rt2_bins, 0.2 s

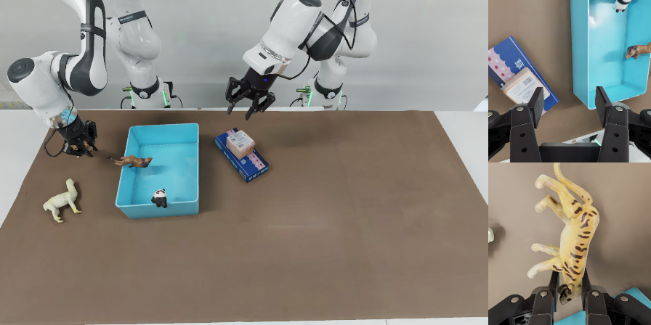R 421 -506 87, -5 7 -100, -91 40 7, 25. L 433 -8 273, 13 -44 -89, 2 -90 44, 56. Camera 1044 -27 873, -59 4 -81, 3 100 3

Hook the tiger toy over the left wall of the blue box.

0 129 135 151 141 130 142 255 128 128 128 128 128 128 93
